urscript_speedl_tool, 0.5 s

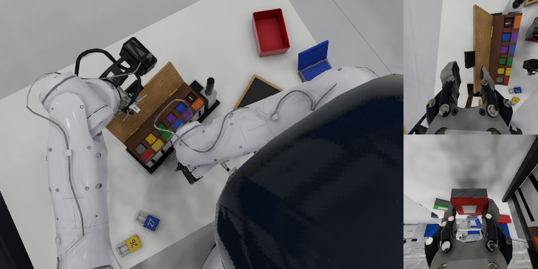R 66 977 173, 31 93 22, -57 0 82, 57. L -166 795 253, 16 90 40, 71 17 -68, 43. Camera 1023, 0 98 19, 100 0 0

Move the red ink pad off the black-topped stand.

speedl(in_tool([0.125, -0.031, -0.041, 0.02, 0.01, 0.05]), a=5) # right
rq_move(218) # right
speedl(in_tool([0.000, 0.000, 0.000, 0.00, 0.00, 0.00]), a=5) # left
rq_move(156) # left
